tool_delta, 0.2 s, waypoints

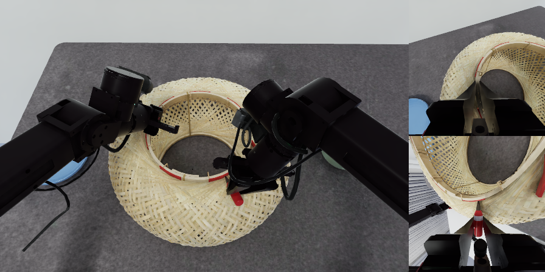R 61 501 199, -45 87 -19, 87 48 12, 17. L -108 508 384, 27 72 64, 92 0 -39, 7. Camera 700, 1 84 54, 100 -1 0

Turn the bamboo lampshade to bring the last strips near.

R504500500500502499483 L500500500500500500493
